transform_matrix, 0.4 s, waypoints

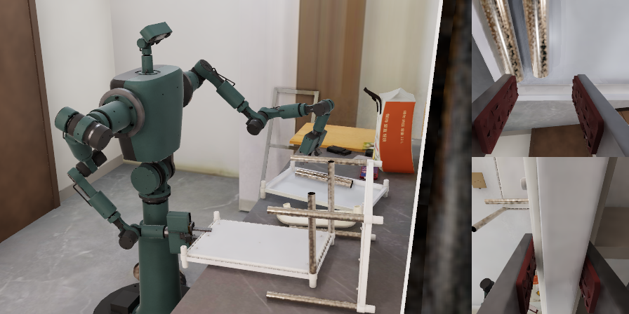R 266 -103 14, 98 17 5, 5 0 -100, 21. L 474 483 111, -33 6 -94, -21 -98 1, 35. Camera 942 -1676 929, -32 88 -34, 94 34 0
right matrix: 0.174 0.052 0.983 0.266 -0.985 -0.003 0.175 -0.103 0.012 -0.999 0.050 0.014; gripper: 0.021
left matrix: 0.922 -0.207 -0.327 0.474 -0.197 -0.978 0.064 0.483 -0.333 0.005 -0.943 0.111; gripper: 0.035

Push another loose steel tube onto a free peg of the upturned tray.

right matrix: 0.152 0.075 0.986 0.296 -0.988 -0.004 0.153 -0.090 0.015 -0.997 0.073 0.006; gripper: 0.000
left matrix: 0.922 -0.204 -0.330 0.476 -0.193 -0.979 0.068 0.486 -0.337 0.001 -0.942 0.098; gripper: 0.036
